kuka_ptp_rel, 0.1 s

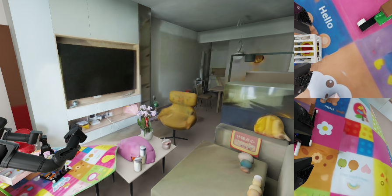R joints -55 -42 41 -91 -127 67 -56, 515 -129 239, 35 38 -86, 27 -92 -29, 46. L joints -61 47 -85 -85 -17 15 -69, 467 253 32, 0 0 -100, -90 44 0, 56. Camera -243 -1218 1021, 89 39 -24, 41 -91 0

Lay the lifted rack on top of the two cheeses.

R: GRIP(46.0)
L: PTP_REL {A1 0.16, A2 -0.23, A3 -0.09, A4 0.45, A5 -0.04, A6 -0.16, A7 0.25}
L: GRIP(14.5)
